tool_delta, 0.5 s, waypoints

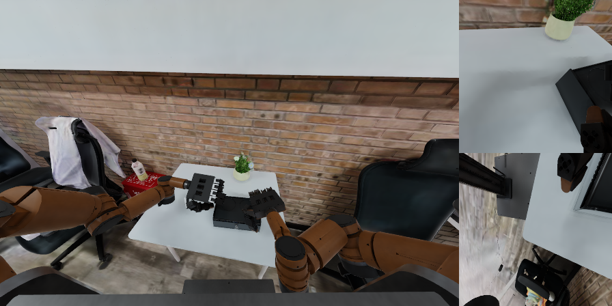R 151 636 346, 10 96 -28, -55 -18 -81, 150, tips -93 -45 167, -184 -207 116, -160 -231 112, -37 -90 43, -19 -109 35. L -64 617 419, 28 93 23, 91 -33 26, 33, tips -97 79 144, -92 110 147, -68 127 146, -37 90 43, -18 109 36. Base. Camera 717, 0 57 82, 100 0 0

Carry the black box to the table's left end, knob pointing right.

R495496521499501501500t499500500i500500499l500500500 L497495517500500500499t500500500i500500500m500500500r500500499l500500500 B500500500
